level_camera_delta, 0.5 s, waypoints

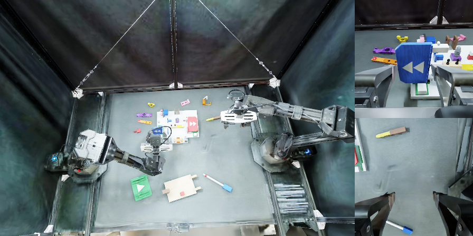R 247 884 377, 0 100 0, 100 0 1, 62. L -122 967 387, -4 28 96, 100 2 4, 52. Camera 1036, -2 90 43, 100 2 0

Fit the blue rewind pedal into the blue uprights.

R500500500499500500501 L505499502501499501494
